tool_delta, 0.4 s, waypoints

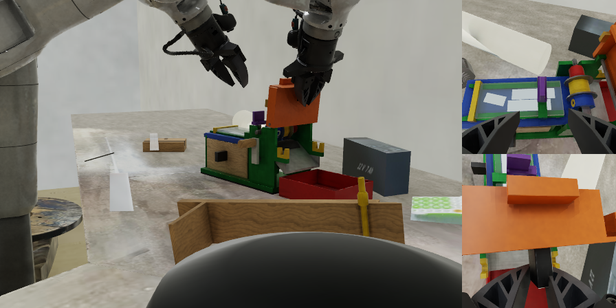R 164 89 1044, -8 86 51, 82 -23 53, 11. L 13 55 1127, 51 77 39, 61 -1 -79, 53. Camera 294, 0 19 98, 100 0 0

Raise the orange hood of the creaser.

R488499505500498500523 L500500500500500500501
